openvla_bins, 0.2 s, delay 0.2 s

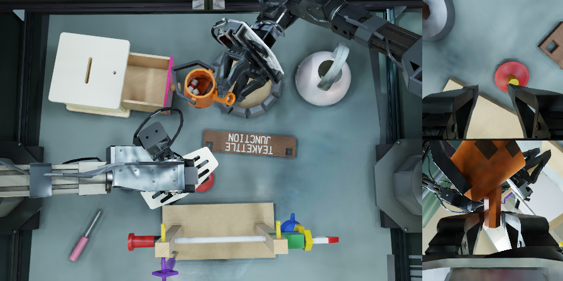R 28 -76 651, -57 82 -5, 57 45 69, 21. L -55 91 786, 1 14 99, 83 -56 7, 35. Camera 858, 0 -12 -99

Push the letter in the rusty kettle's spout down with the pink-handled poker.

128 128 128 128 128 128 0 114 133 125 128 131 137 150
